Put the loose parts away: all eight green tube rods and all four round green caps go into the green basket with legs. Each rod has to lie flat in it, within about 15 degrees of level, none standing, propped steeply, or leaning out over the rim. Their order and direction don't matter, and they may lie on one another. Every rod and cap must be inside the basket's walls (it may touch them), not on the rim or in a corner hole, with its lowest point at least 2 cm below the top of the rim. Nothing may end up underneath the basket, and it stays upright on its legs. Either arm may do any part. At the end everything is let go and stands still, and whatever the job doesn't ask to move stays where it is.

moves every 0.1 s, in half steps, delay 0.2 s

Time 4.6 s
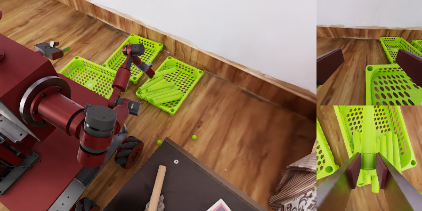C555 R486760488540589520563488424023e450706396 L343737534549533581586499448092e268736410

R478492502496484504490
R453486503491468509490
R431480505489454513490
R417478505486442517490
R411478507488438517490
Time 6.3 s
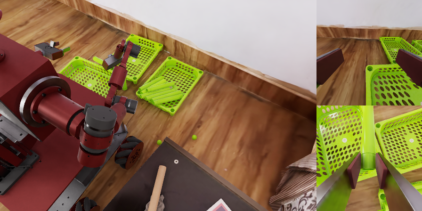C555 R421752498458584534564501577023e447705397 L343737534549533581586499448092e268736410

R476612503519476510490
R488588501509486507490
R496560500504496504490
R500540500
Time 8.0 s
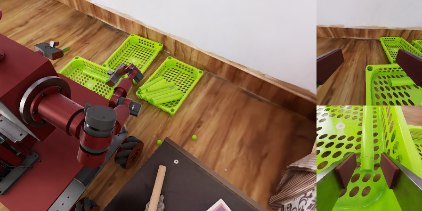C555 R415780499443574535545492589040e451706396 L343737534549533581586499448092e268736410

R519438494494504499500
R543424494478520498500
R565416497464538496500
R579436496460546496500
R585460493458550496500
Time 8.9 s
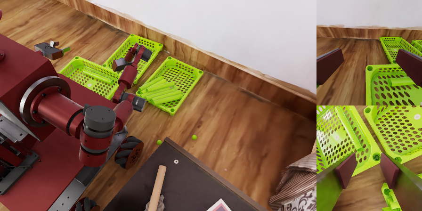C555 R442758495464590523587523544040e458700401 L343737534549533581586499448092e268736410

R599498480473562491500
R601498480475562489500
R601498480479562490500
R601500478481564488500
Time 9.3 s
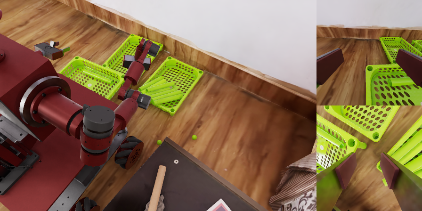C555 R464757491479596517597522493040e464697403 L343737534549533581586499448092e268736410

R593506478483566488500
R587510479487566487500
R569526479489564487500
R550540479491562487500
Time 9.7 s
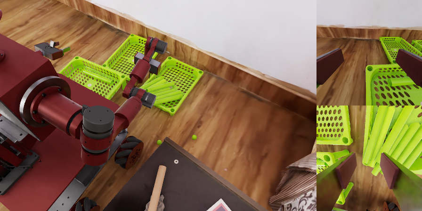C555 R484759486495599510582510443040e469695403 L343737534549533581586499448092e268736410

R522548482495542489500e481514494
R499552486499522494500e475520489
R495532491500510498500
R498508498
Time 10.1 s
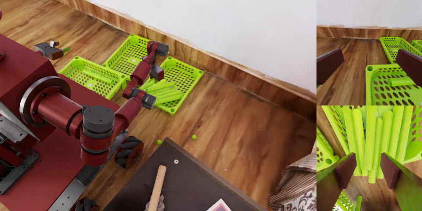C555 R491766483505600506560502420040e469696402 L343737534549533581586499448092e268736410

hold
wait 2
R500522496
R499544492500502498500
R497540492
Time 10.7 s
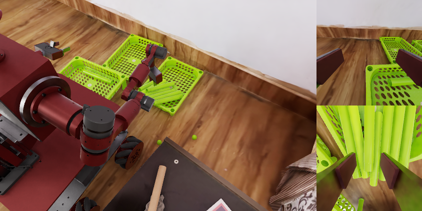C555 R490770482506600506558502419040e467698401 L343737534549533581586499448092e268736410

R495530493
R494524495
R492520495
R492520495
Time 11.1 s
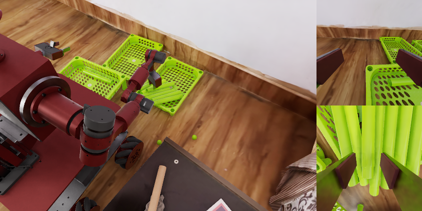C555 R489778481506600507557502418040e466700400 L343737534549533581586499448092e268736410

R494522495
R498512498500500500460
R500502500500500500460
R500500500500500500476
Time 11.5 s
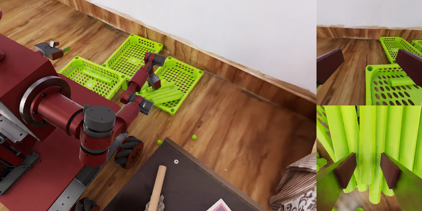C555 R488782480506600507557502418033e466701399 L343737534549533581586499448092e268736410

R500500500500502500476
R500500500500502500476
R500482500
R500464500
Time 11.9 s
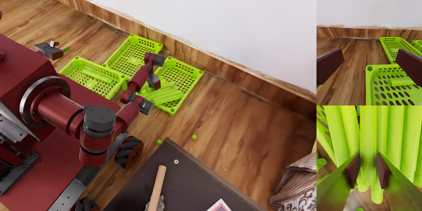C555 R488782480506600507557502418025e465701399 L343737534549533581586499448092e268736410

R498442500
R498426500498498502490
R498432502
R498446500
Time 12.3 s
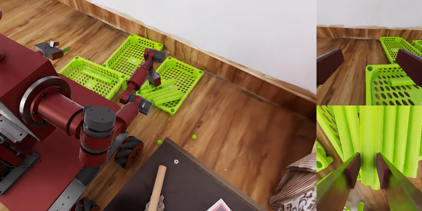C555 R488771479506600505557501418025e465701399 L343737534549533581586499448092e268736410

R500470502
R500494500
hold
hold
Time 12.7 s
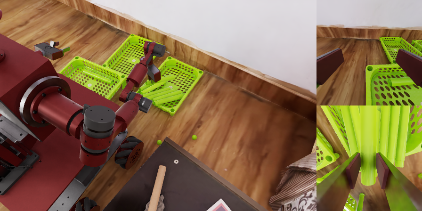C555 R488763480506600505557501418025e464700401 L343737534549533581586499448092e268736410

R469496505502482502490
R441494510502466504490
R410492513503448506490
R392490515505434509490
R384488514507430509490
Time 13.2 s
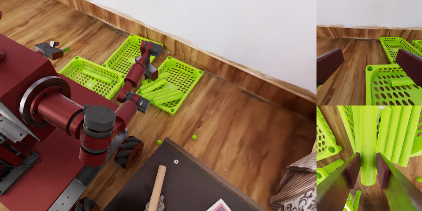C555 R479762482503600508572503430025e461700400 L343737534549533581586499448092e268736410

R384488514509430507490
R384490514512432505490
R386488514514432505490
R388490514514430503490
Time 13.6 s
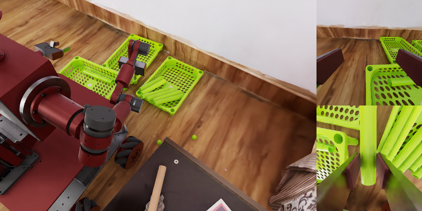C555 R455760485492599512597511478025e452702400 L343737534549533581586499448092e268736410

R390490515516430504490
R396496513518432504490
R402500512520434502490
R408518510524434501490
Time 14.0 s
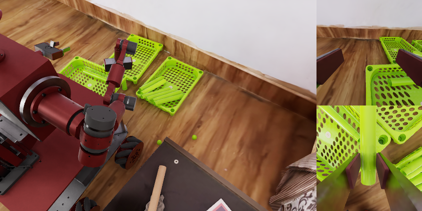C555 R428758488480597517591512539025e444702399 L343737534549533581586499448092e268736410

R415534509524434501490
R433570505522440500490
R449600505522448500490
R470588501512468501490
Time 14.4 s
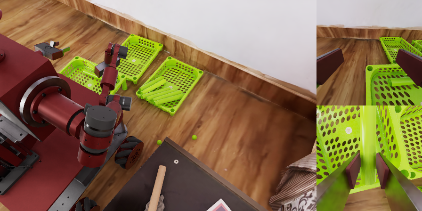C555 R409766491470593521560501580025e440704398 L343737534549533581586499448092e268736410

R490568501504488500490
R498548500502494500490
R500534500
R500516500
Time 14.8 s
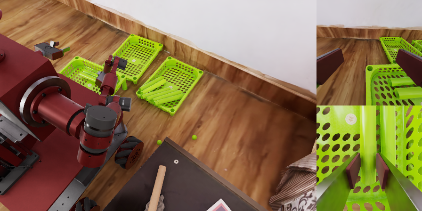C555 R405781491466592522546496589025e439704397 L343737534549533581586499448092e268736410

R500500500
R500500500
R500506500
hold
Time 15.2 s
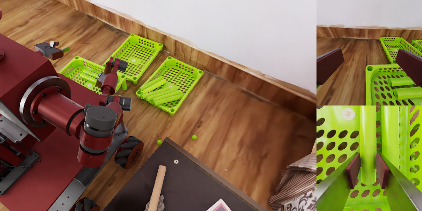C555 R405783491466591522546496589025e440704398 L343737534549533581586499448092e268736410

hold
hold
R500502498500500500516
R500500500500500500516
R500500500500500500510
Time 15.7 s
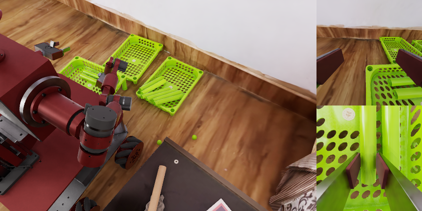C555 R405783491465591522546496589030e440704398 L343737534549533581586499448092e268736410

hold
hold
hold
R506468499498502500500
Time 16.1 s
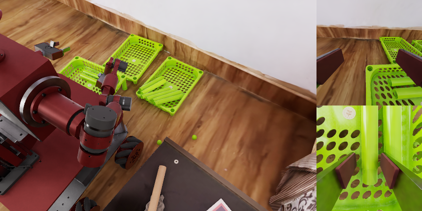C555 R405784491465591522546496589040e440704397 L343737534549533581586499448092e268736410

R512434497498504500500
R535410494492522503500
R557394494483540506500
R583422495479554506507
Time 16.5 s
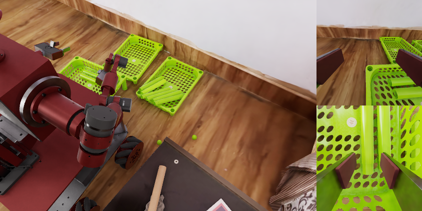C555 R408774491466592522550498586040e440705397 L343737534549533581586499448092e268736410

R603454497477564508507
R615476498479566508508
R619492494479566508507
R623502493481566508509
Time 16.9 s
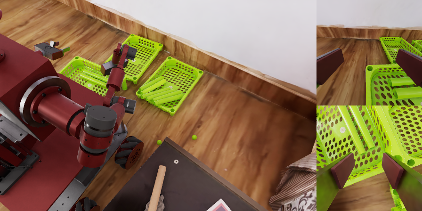C555 R430759489471593521585515550052e447705397 L343737534549533581586499448092e268736410

R628506491481568508507
R628506491481568508508
R627506493483568506507
R620512491485568506500
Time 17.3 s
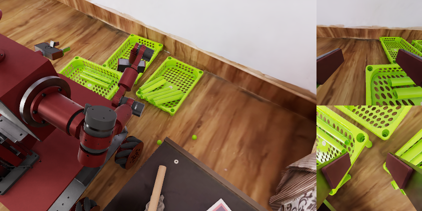C555 R453759488475595521597524505063e456705397 L343737534549533581586499448092e268736410

R615514492485568508500
R589528493485568508500
R567540495487566507500
R528550497493544505500
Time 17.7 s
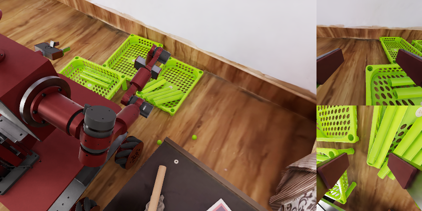C555 R479762486481596521584527452066e467703398 L343737534549533581586499448092e268736410

R498556498496524504500
R492534497498512502500
R498508500
hold
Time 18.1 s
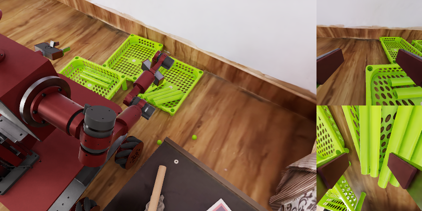C555 R484773485484596521564526428066e469703397 L343737534549533581586499448092e268736410

hold
hold
R488526495502500502500
R475554491504498504500
R477552494
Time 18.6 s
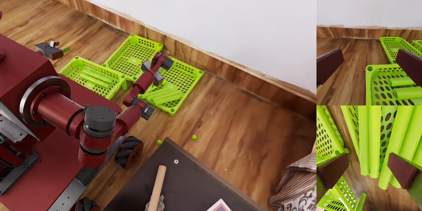C555 R484775485484596522564527428066e468704396 L343737534549533581586499448092e268736410

R482540498
R486530501
R490524501
R490522501
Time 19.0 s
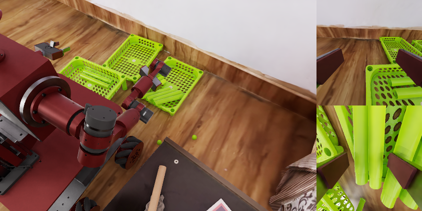C555 R479784484482596522564529429066e467707394 L343737534549533581586499448092e268736410

R490522499
R494512499500500500460
R498502500500500500460
R500500500500502500460
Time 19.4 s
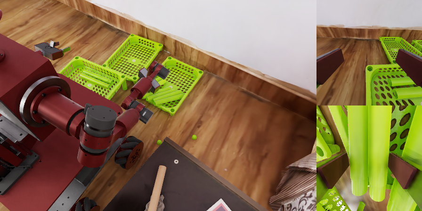C555 R478788484482596522564529429061e467707394 L343737534549533581586499448092e268736410

R500500500500502500460
R500500500500500500460
R500482500
R498464500
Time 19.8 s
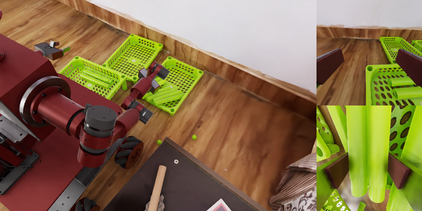C555 R477788484482596523564529429056e466707394 L343737534549533581586499448092e268736410

R498444502
R498426502498500500490
R498430502
R498444504498500500490
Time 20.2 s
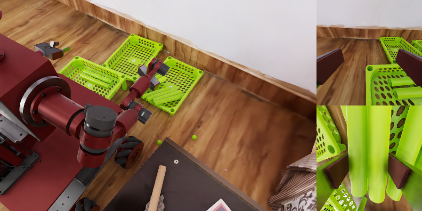C555 R477779484482596522564529428056e465707394 L343737534549533581586499448092e268736410

R500472502
R500494502
hold
hold
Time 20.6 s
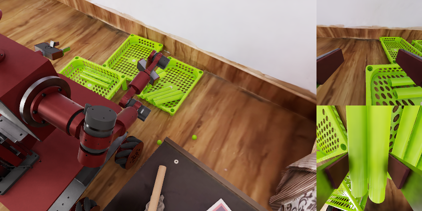C555 R477770485482596521564528428056e463705396 L343737534549533581586499448092e268736410

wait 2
R472494501502484498490
R441486502505468494490
R409480504507450493490
R389480506509438491490
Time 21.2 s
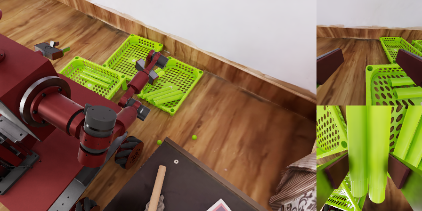C555 R471768485482596521572527437056e460705396 L343737534549533581586499448092e268736410

R381476506509436489490
R379476503509436489490
R379478501511434491490
R379480499511434491490
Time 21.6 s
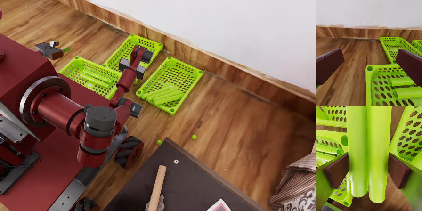C555 R450764486481596518594524474056e451705397 L343737534549533581586499448092e268736410

R384482496511436491490
R386484492513434491490
R390492490513434491490
R393498487513436493490
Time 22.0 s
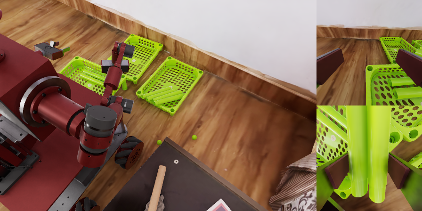C555 R422760486479596516593515533056e440704397 L343737534549533581586499448092e268736410

R405518486515436494490
R413536489515436492490
R433568491513444493490
R450596493511454495490
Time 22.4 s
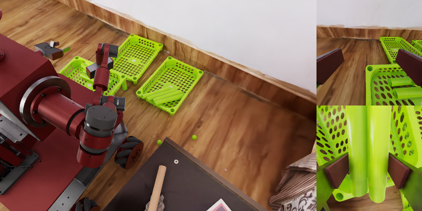C555 R401763483477596515566504575056e432704396 L343737534549533581586499448092e268736410

R474582495506474497490
R492558497502490498490
R498540500
R498530498500496500490
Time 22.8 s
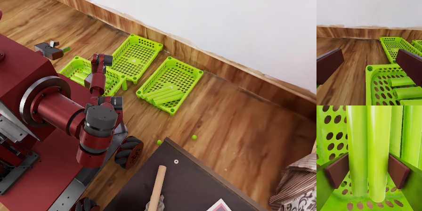C555 R394780482476596515547498588056e430704395 L343737534549533581586499448092e268736410

R498516500
hold
hold
hold
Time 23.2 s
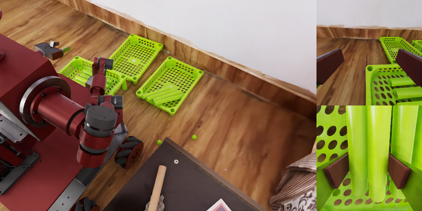C555 R393784482476596515546498589056e430704396 L343737534549533581586499448092e268736410

hold
R500498500500500500514
R500500500500500500514
R500500500500500500509
hold
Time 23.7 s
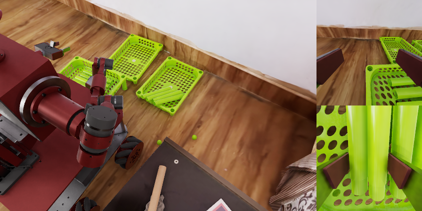C555 R393784482476596515546498589064e430704396 L343737534549533581586499448092e268736410

hold
hold
R504470496498502500500
R509438495498504500500
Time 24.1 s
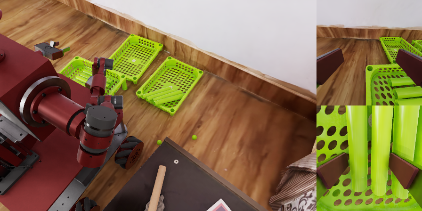C555 R393784482476596515546498589069e430704396 L343737534549533581586499448092e268736410

R533412493492522499500
R551394491486538501500
R575416490482552500500
R596444490480562498500
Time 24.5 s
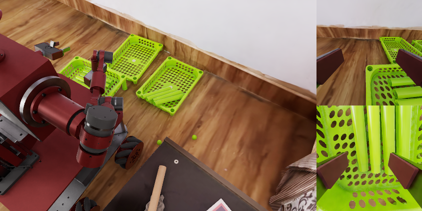C555 R399766481478597512559503581069e432704395 L343737534549533581586499448092e268736410

R608470487478564496500
R614484490480564496500
R618494488483564494500
R622498487483564494500
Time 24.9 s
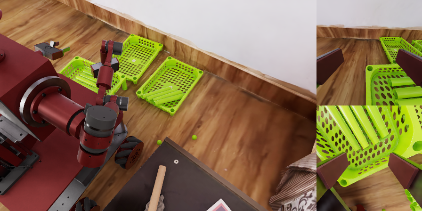C555 R421758478484599506590512541069e439703398 L343737534549533581586499448092e268736410

R622502487483566492500
R626502487485566490500
R624504485487564491500
R622504483487566491500
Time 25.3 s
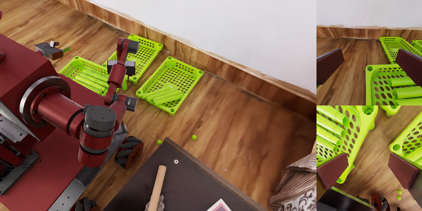C555 R448758475491600500599508490069e449702399 L343737534549533581586499448092e268736410

R617508482489566489500
R608514483489566487500
R589528479491564487500
R569540477493562487500
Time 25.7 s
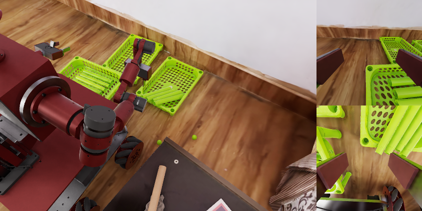C555 R473760471498600492581497442069e459701400 L343737534549533581586499448092e268736410

R536550480495542489500
R508554483497522494500
R501530488498510498500
R500506496
